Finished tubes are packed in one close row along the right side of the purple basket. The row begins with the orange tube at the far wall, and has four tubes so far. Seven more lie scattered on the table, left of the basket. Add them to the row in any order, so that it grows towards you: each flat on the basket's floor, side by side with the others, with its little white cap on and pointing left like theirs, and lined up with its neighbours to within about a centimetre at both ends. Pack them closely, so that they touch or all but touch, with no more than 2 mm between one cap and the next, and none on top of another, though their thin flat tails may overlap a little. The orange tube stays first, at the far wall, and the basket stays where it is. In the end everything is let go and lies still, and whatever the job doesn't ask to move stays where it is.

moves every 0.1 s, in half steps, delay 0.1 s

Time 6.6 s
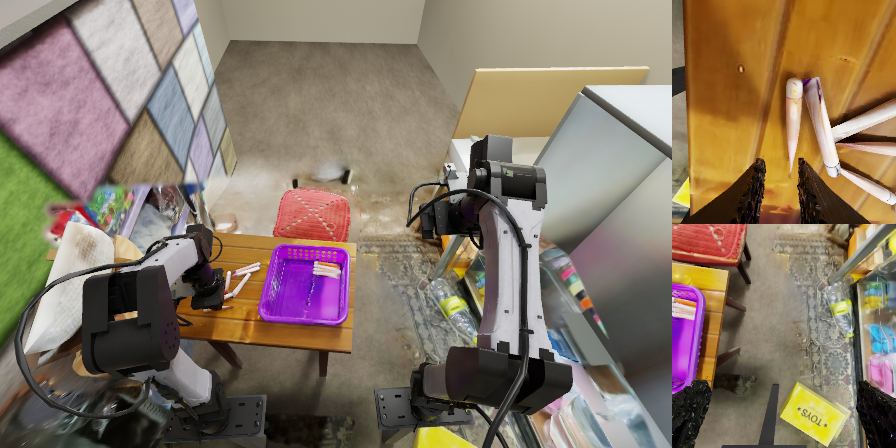C550 R561627354497590543600501504094 L426695340501600498484503599023

L498520495
L500522496
L500522496
L499520497
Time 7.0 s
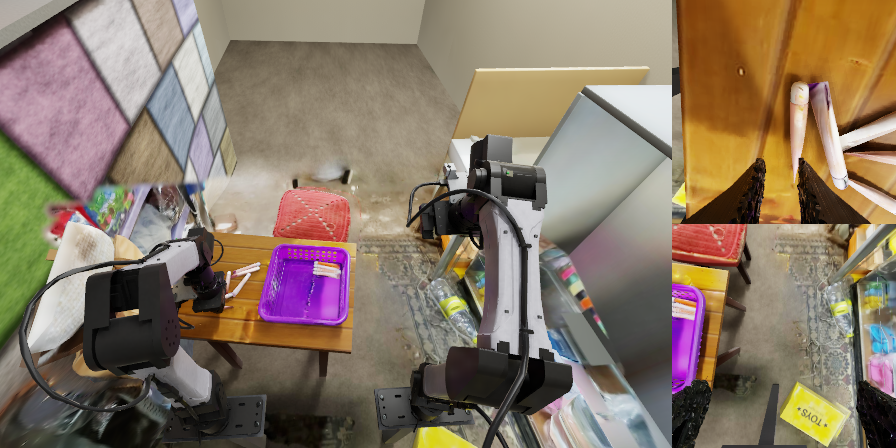C550 R561627354497590543600501504094 L427697340502600497483503599023

L499520497
L499520497
L499522497
L499518497
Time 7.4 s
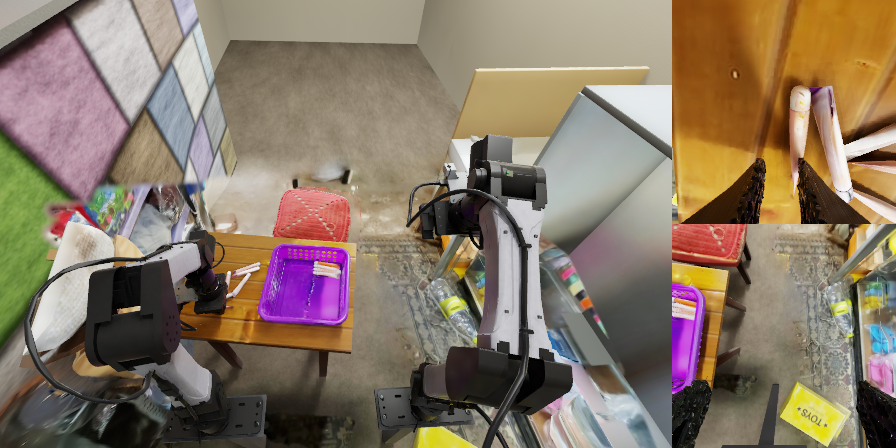C550 R561627354497590543600501504094 L427700340502600497483503599023

L499520497
L500520496
L499524493
L500524491
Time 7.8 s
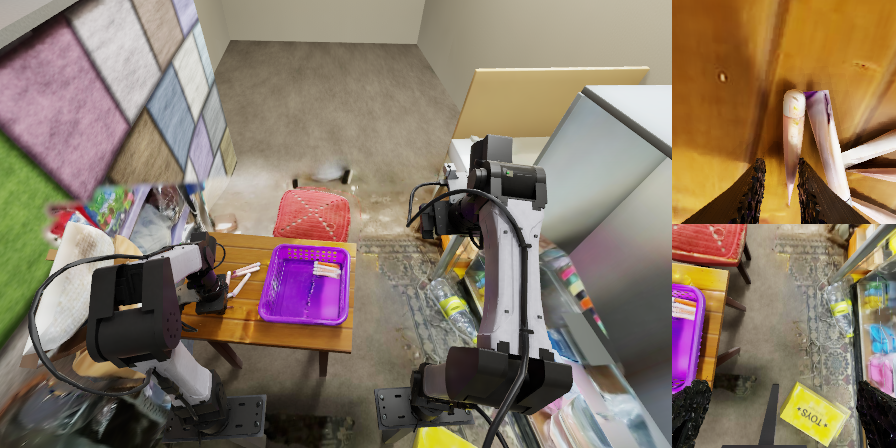C550 R561627354497590543600501504094 L426702341502600498483503599023

L498522495
L500500500500500500500
L500500500
L500498500
L500496500
L500494500
L500492500
L500492500
L500490500
L500488500
L500488500
L500490500500500500482
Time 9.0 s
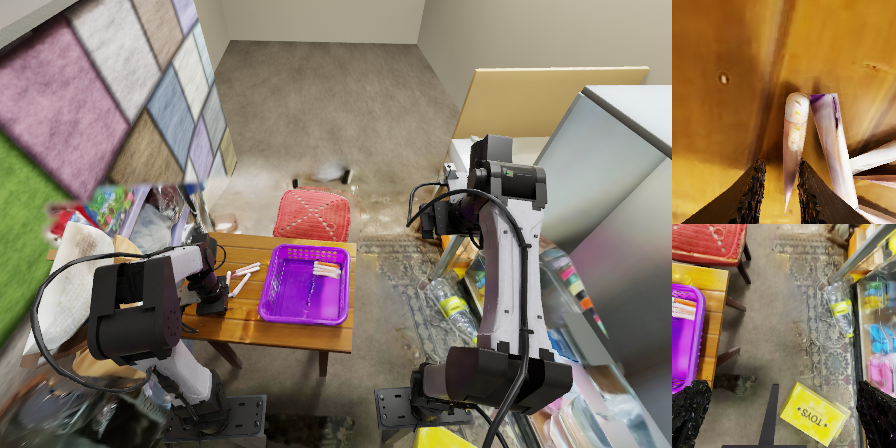C550 R561627354497590543600501504094 L427702341502600497483503599023

L500494500500500500482
L500492500500500500492
L500492500
L500492500
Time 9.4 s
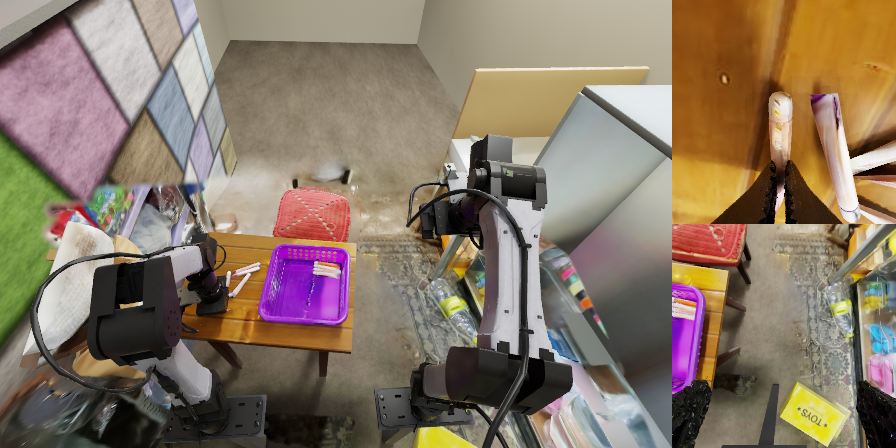C550 R561627354497590543600501504094 L427702340502600497483503599007

L500490500
L500468500
L500448500
L507424504
L514404508
L540398511500504500500
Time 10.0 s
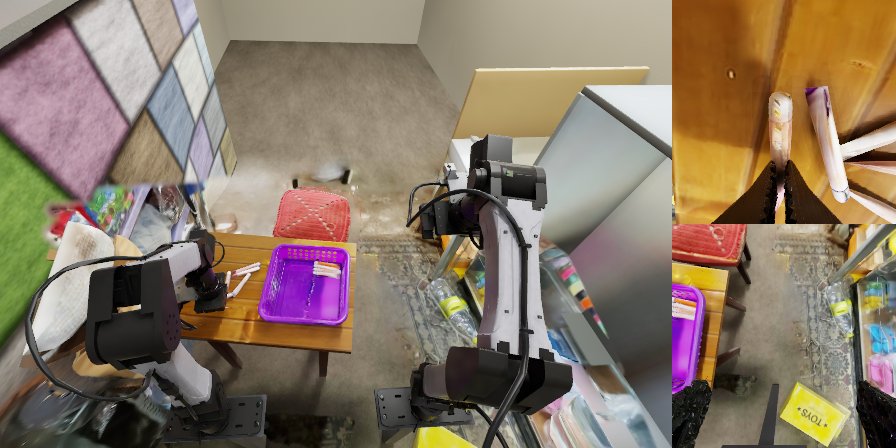C550 R561627354497590543600501504094 L427694343501600499483501598007

L568400511498508499500
L584418510494510499500
L585434509494508499500
L578446507494504499500
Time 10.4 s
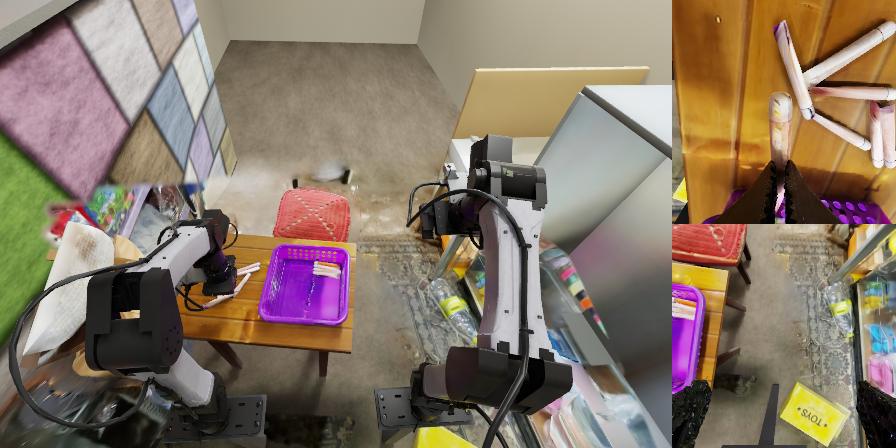C550 R561627354497590543600501504094 L438684348501600501490499599007

L580460508494502499500
L581470511492502498500
L582478514491502500500
L582484517491502500500
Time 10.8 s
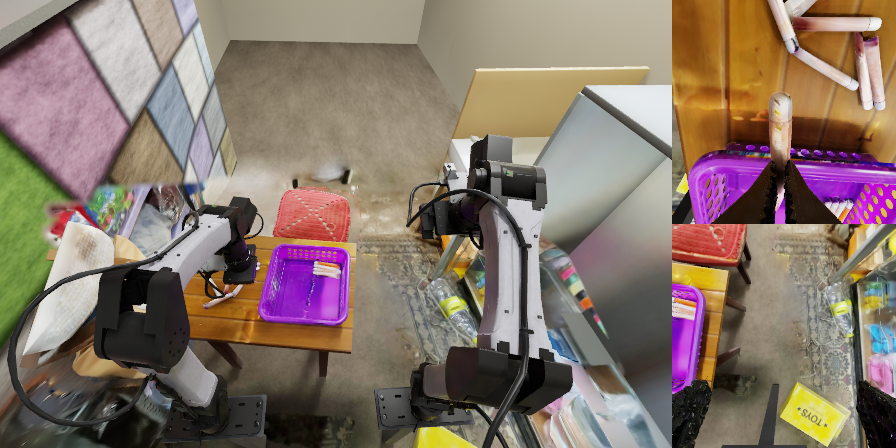C550 R561627354497590543600501504094 L453679352501600502495498600007

L582486517493504501500
L582490517493504501500
L582496517493504501500
L581500518493504501500
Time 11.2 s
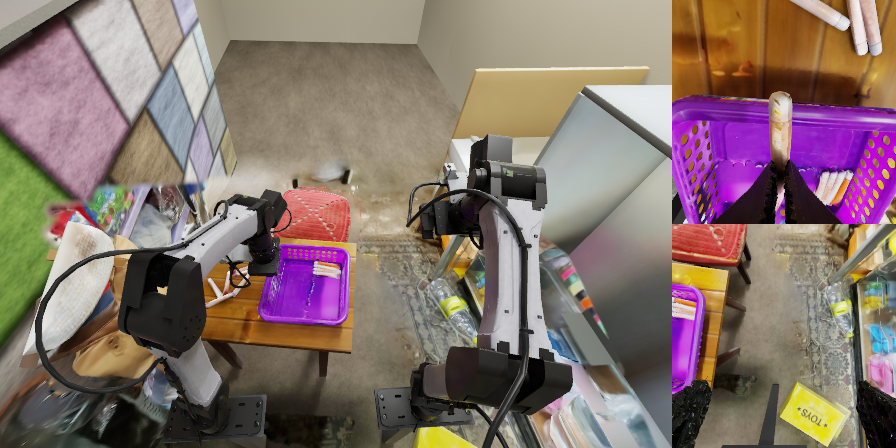C550 R561627354497590543600501504094 L465678357502600502499498600007

L580504517493504501500
L580508517493504501500
L581514516493506501500
L581516516495506502500
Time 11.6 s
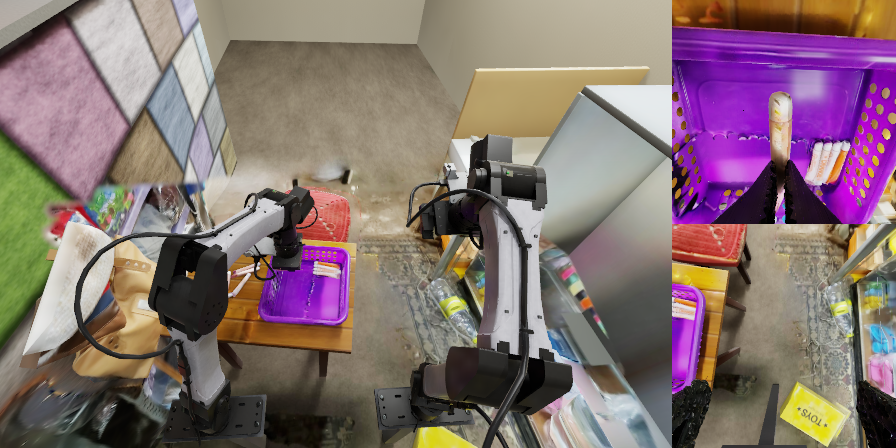C550 R561627354497590543600501504094 L480680362502600502504498600007

L577528514495506502500
L570534514495506502500
L561536514495506502500
L549528514
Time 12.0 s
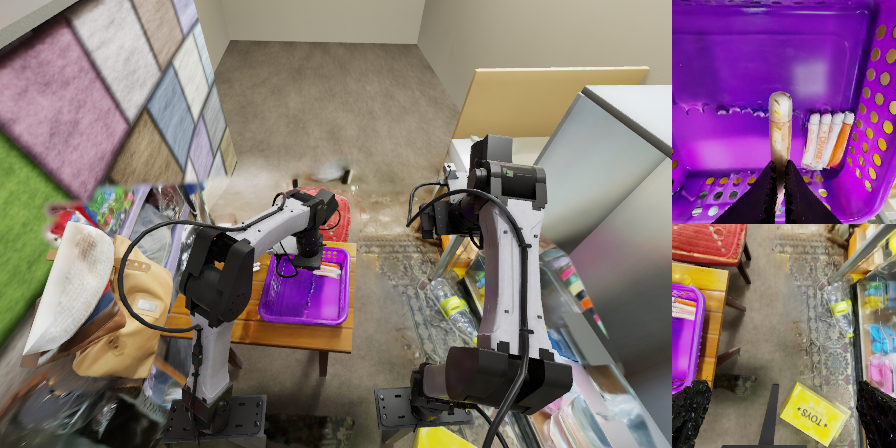C550 R561627354497590543600501504094 L489686364501600499507500600007

L540526511
L532526509501504498500
L526526510
L525526509
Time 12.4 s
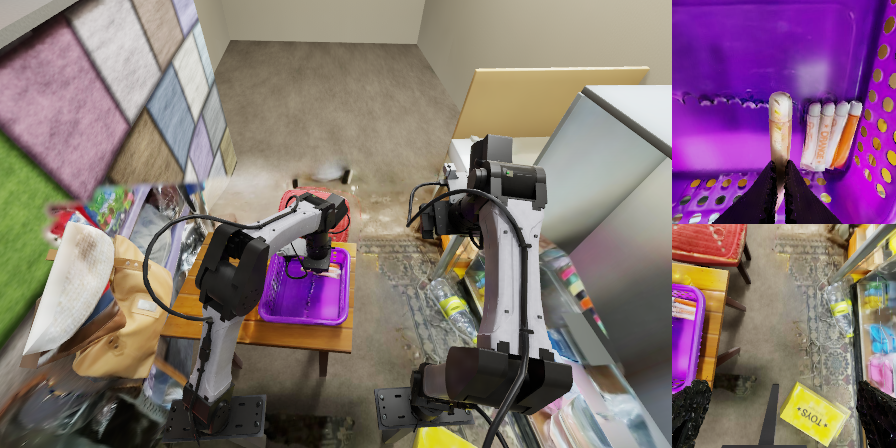C550 R561627354497590543600501504094 L493690365501600499508501600007

L522526506500504500500
L520526505
L520526502500506500500
L519524504
